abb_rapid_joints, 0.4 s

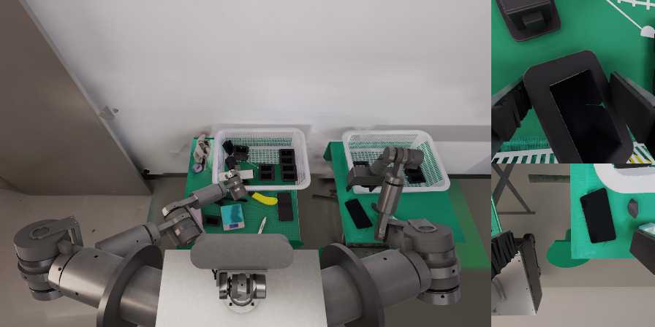R joints 121 -60 -71 -101 10 139 -7, 415 -523 254, -1 0 -100, 0 -100 0, 96. L joints 37 117 -63 -1 19 45 -69, 577 11 44, 42 -13 -90, 3 -99 15, 60. Camera -107 -2 1440, 48 -1 -88, 0 -100 1
T_ROB_R: MoveAbsJ [120.6,-60.5,-71.4,-101.3,9.9,139.4,-6.7], vmax, fine, tool0;
T_ROB_R: g_MoveTo 95.8;
T_ROB_L: MoveAbsJ [37.1,117.4,-63.2,-0.8,18.7,44.5,-68.9], vmax, fine, tool0;
T_ROB_L: g_MoveTo 59.5;

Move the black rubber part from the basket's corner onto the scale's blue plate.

T_ROB_L: MoveAbsJ [40.4,115.9,-60.8,-20.4,14.7,59.7,-63.0], vmax, fine, tool0;
T_ROB_L: g_MoveTo 18.7;
